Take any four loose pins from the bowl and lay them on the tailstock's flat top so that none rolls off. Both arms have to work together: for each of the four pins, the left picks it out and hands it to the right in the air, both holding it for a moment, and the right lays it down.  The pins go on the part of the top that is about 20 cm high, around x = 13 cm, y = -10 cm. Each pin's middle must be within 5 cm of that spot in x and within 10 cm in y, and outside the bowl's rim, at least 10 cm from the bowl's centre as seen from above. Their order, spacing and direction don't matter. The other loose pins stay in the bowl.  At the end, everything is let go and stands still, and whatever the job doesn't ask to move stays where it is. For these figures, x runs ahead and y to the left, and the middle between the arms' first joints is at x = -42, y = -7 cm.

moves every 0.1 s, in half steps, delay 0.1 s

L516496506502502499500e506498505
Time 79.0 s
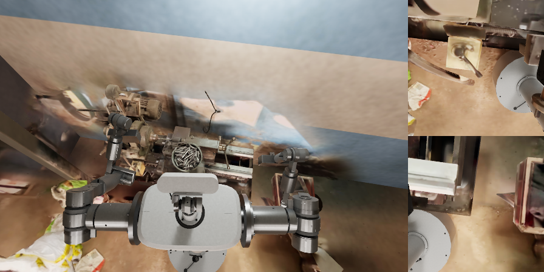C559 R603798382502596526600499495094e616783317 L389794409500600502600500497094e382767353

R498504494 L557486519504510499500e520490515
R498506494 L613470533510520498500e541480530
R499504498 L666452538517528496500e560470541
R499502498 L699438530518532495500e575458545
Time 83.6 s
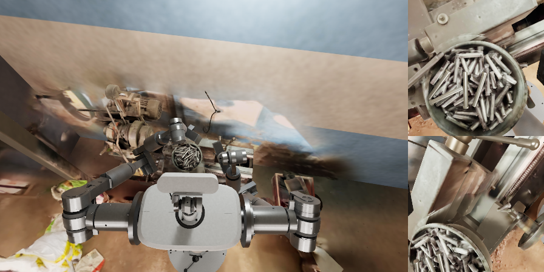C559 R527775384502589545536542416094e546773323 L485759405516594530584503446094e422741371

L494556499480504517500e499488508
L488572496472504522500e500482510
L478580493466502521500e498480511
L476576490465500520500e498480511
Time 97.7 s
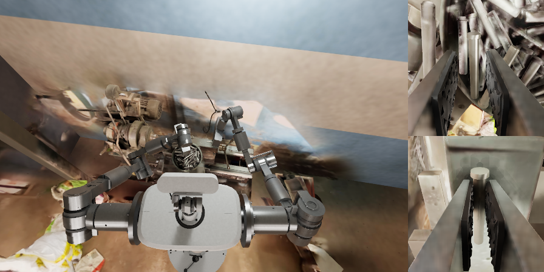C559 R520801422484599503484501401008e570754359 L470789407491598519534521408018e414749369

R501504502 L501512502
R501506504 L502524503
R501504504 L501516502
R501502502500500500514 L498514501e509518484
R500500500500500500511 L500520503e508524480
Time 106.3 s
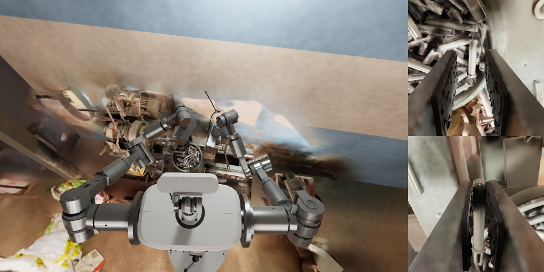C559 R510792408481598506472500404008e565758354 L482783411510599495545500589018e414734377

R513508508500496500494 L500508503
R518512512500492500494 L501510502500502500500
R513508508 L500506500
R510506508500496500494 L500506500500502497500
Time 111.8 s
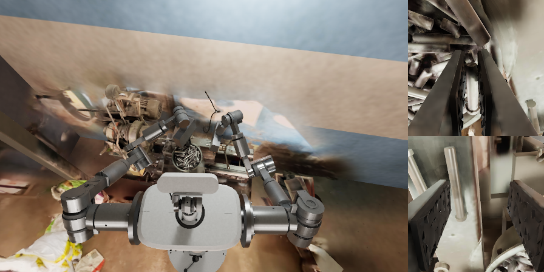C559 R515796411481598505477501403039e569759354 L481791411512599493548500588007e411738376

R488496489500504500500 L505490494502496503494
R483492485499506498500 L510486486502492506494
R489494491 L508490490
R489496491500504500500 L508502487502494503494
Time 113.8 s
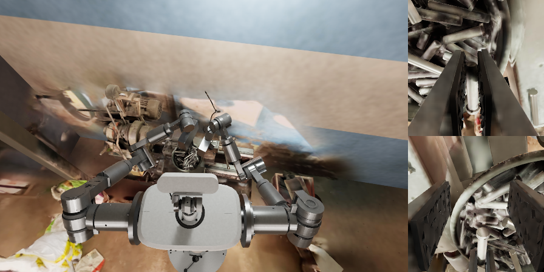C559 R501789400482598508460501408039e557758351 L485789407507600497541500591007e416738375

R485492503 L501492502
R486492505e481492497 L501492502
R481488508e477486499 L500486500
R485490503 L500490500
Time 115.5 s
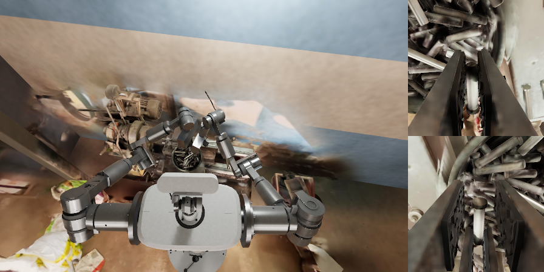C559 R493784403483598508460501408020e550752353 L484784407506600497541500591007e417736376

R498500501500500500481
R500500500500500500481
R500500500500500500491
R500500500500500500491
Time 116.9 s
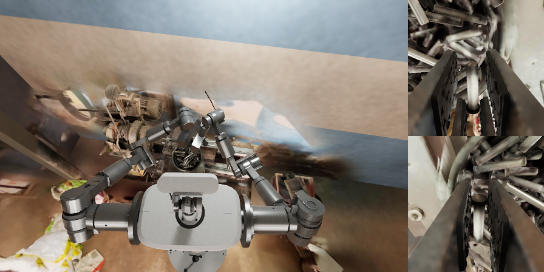C559 R492784403483598508460501408010e550752353 L484784407506600497540500591018e417735376

hold
R510504498 L492496503
R521510495 L485490506
R524512503 L482492505
R521512510 L481496501
R516512516500498500491 L481500497500496500500
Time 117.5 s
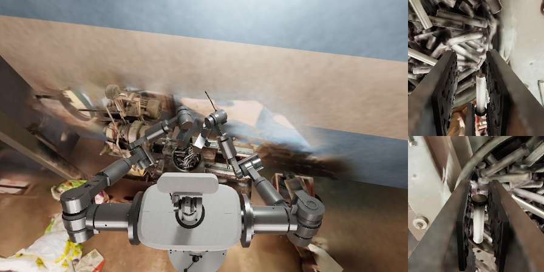C559 R496786404483598508460501409010e552753352 L482782407507600497541500591018e415735376

R512512521500494500491 L481500497500494500500
R510512522500492500491 L479502495500494500500
R507510524500492500491 L479504495499492498500
R507508524499494498491 L481504494499492498500
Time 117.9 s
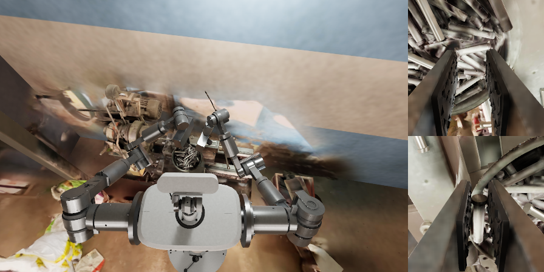C559 R499789408483598508464501407010e555753354 L478782406508600498537499593018e412738376

R507510524499494498491 L480504492500494500500
R506510525502492499491 L480504492500494500500
R507510524502492499491 L481506494500494500500
R506510523499494498491 L481506494500494500500
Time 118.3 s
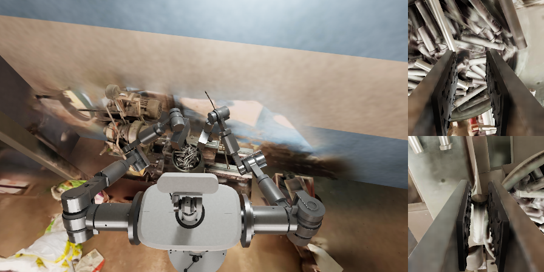C559 R500791413483598507469501405010e556751357 L474783405508600497533500595018e408741375

R506508525499494498491 L482504491500492500500
R506508525500492500491 L482504491500492500500
R507508524500492500491 L481504494500494500500
R505504514 L489502498e504518488
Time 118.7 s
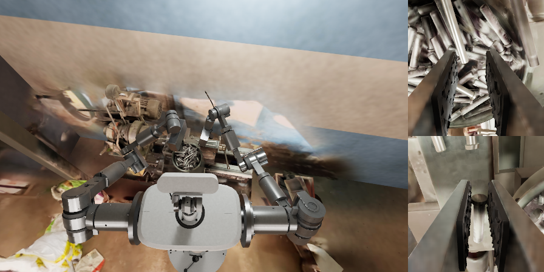C559 R501793419483598505475501403010e557748360 L470784403509600498527500596018e405744374

R504506512500496500491 L491502497500498500500e507520485
R504510517 L487504492499496498500
R505506514500496500491 L488504494499496498500
R502506510 L491504497500496500500
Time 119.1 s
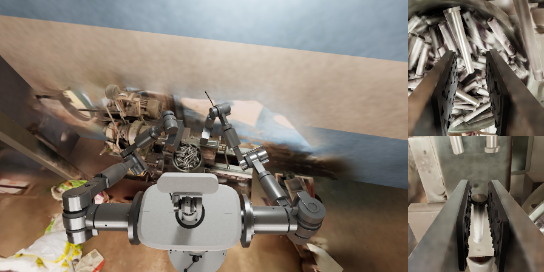C559 R502794422483599505478501403010e558746361 L467784402509600498525500597018e404747372

R502508513499496498491 L491506497500496500500
R504510512499494498491 L489506495500496500500
R503506508 L492504496e506516488
R501508504 L494504499500498500500e511516488
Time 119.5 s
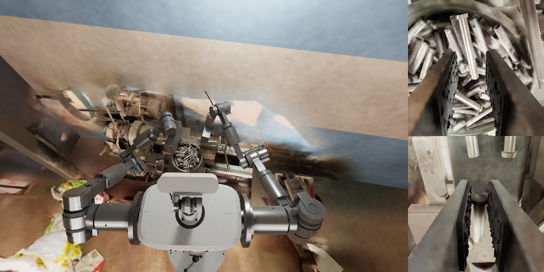C559 R503796424484599504481500402010e558744362 L465785401509600498521500598018e403749370

R501510504500496500491 L494506499
R501510504 L496506498500496500500
R501508502 L496506498
R501506502500498500491 L496504498
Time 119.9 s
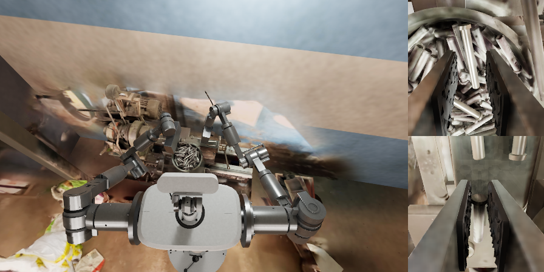C559 R503798425484599503483500402010e558744363 L464786401509600498520500598018e404751369

R501506502 L496504498
R501506502 L497504500500498500500
R500506500 L500504500e510510490
R500506500 L500504500500498500500e512510489
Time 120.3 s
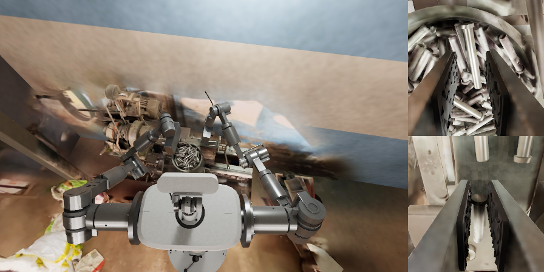C559 R503799425484599503483501401010e558744363 L463787401509600498518500598018e404752368

R500506500
R500506500 L500502500
R500506500 L500502500500498500500
R500504500 L500504500
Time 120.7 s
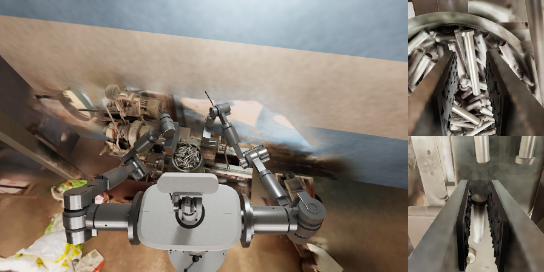C559 R503800425484599503483501401010e558744362 L462788401509600498517500599018e404754367

R500504500 L500504500
hold
R500504500 L500502500
R500504500 L500504500e509508491
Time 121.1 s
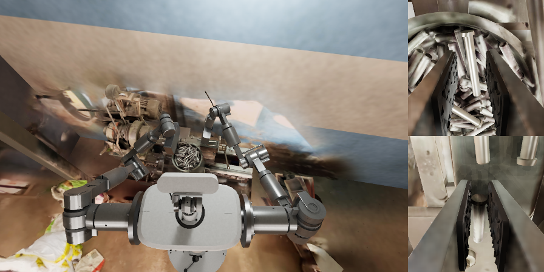C559 R503801426484599503483501401010e558745362 L462788401509600498517500599018e404754367

R500506500 L500504500e509510491
R500506500 L502504499
L500504500
hold
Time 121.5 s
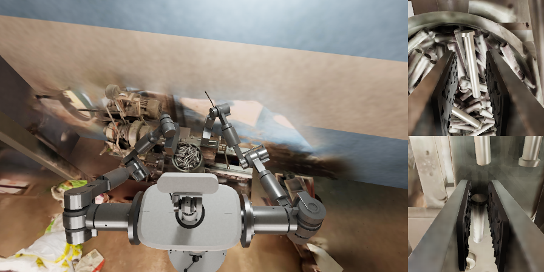C559 R503802426484599503483501401010e558745362 L463789401509600499516500599018e405755366

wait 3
R500504500 L503510500499492498500
R500506500 L504518499500486497500
R500504500500498500514 L503522498500486497500
R500502500500498500509 L503522498499488498500
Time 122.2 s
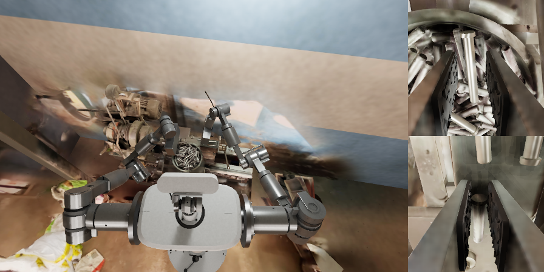C559 R503802426484599504484501401014e558745362 L463792401510599499510500599018e405757364

L502518499499494498500
L500516500e510516483
R502494499 L499512498e513514484
R500488500 L500510497
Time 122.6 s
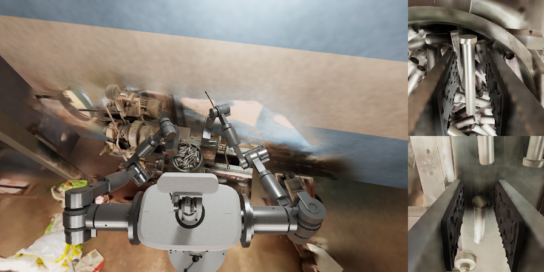C559 R503802426484599503485501401020e559745362 L463795401511599499505500600018e406760361

R500480500 L500506500500500500482
R500474500 L500500500500500500482
R500472500 L500500500500500500494
R500472500 L500500500500500500494
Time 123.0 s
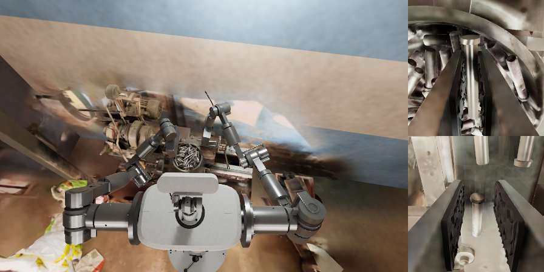C559 R504799425484599503485500401020e559744363 L463796401511599500505500600007e407761360

R499482491500500500519 L500494500500500500494
R499492484500502500519 L500486500
R501496480 L500482500
R500496478 L500478500e518494502
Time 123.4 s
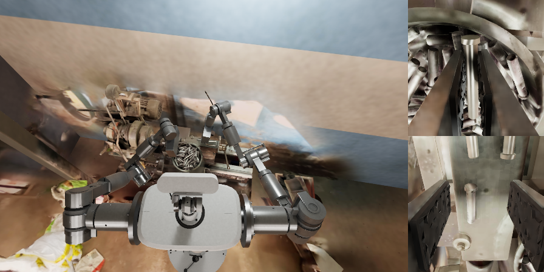C559 R503795423484599503484501401039e559744363 L463795401511599500505500600007e407760361

R500496478 L507476503e522490504
R501494480501500502500 L514476502501504502494
R501496480 L518480505
R501496480 L521482505500504500494
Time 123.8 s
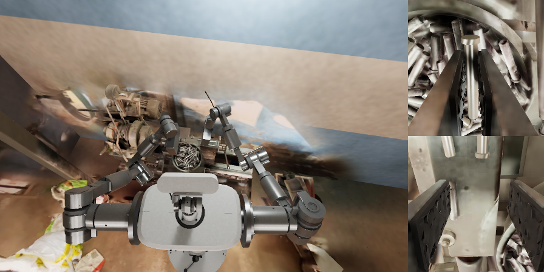C559 R503794419483599504484501401039e559747361 L464790401511599500506500600007e410758362

R501496480500502500500 L523488506500506500494
R500496478 L526494506
R500496478500500503500 L528498505500504503494
R499494481 L526500506
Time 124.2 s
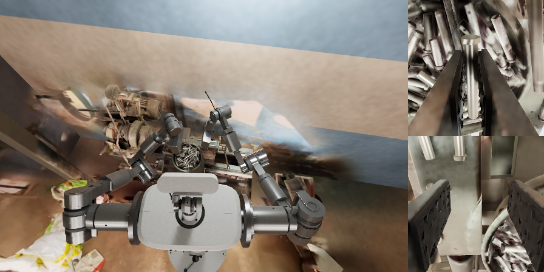C559 R503793414483598504483501401039e559751358 L470788403510599499509500600007e415755364

R501496480 L526500506500504500494
R500496478500502500500 L526502506500506500494e503480515
R498494480 L527502508501506502494e501476519
R496492481 L525502507
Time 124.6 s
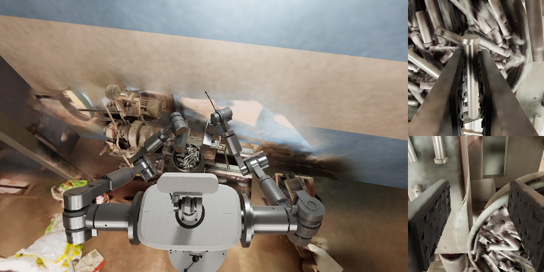C559 R503791410482598504482501402039e559753356 L476788404509600499514500599007e418751366

R495492482 L526502506500504500494
R496494483501502502500 L526502506498504501494
R498496490 L517500503
R496496491 L514500502501502502494e496484512
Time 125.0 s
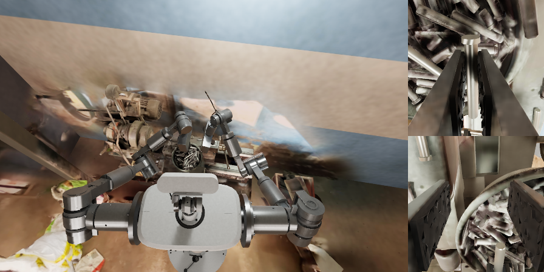C559 R502790406482598505481501402039e559755355 L481789405508600498516500599007e420747368

R496494488 L518502505501504502494e496480515
R496494488 L515500504
R488490494 L507494503
R481486497e497488509 L503488500
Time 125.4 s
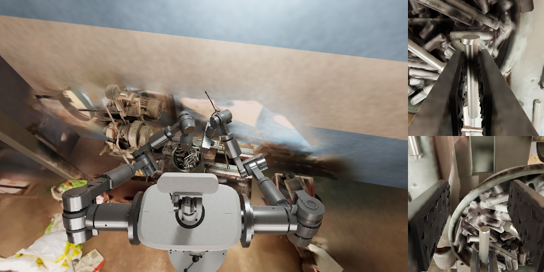C559 R501789404481598505481501402039e558755354 L484789406507600499518500598007e421744370

R477484499e496484512 L502484499
R479486505 L500484500
R477486506 L500484500e492486510
R476484504 L500484500e491486511
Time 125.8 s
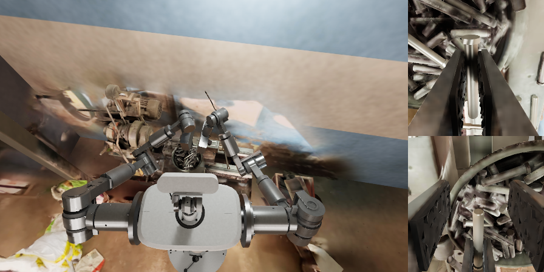C559 R496786404482598504481501402039e556752356 L485785406507600499519500598007e421742371

R487490502 L498492501
R496498501
hold
hold
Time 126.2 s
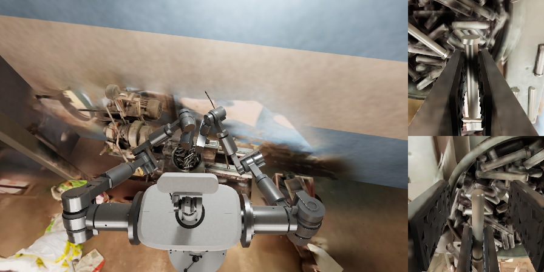C559 R494784404482598504481501402039e554750356 L485783406508600499519500598007e421741372

hold
R504496499500500500480
R509492499500500500480
R506496501500500500475
R501500502500500500480
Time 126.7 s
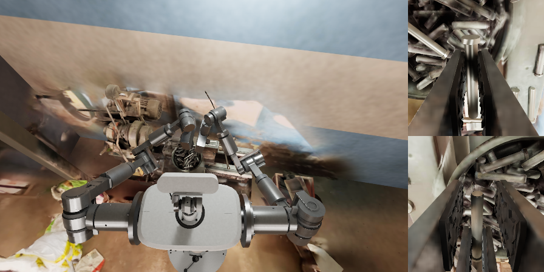C559 R495784404482598504481501402014e554750356 L485783406508600499519500598007e421741372

R500500500500500500494
R500500500500500500494
R500500500500500500494
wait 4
L500500500500500500514
L500500500500500500511
hold
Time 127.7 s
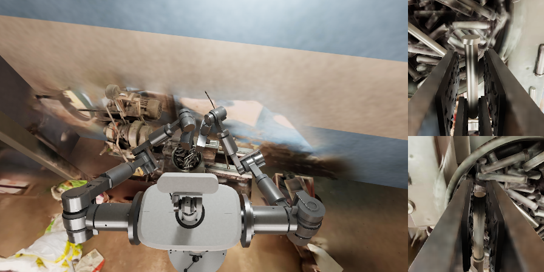C559 R495784404482598505481501402007e554750356 L485783406508600499519500598016e421741372

hold
hold
hold
R512504499 L491492501500500500540
R522508500 L482486503500500500540
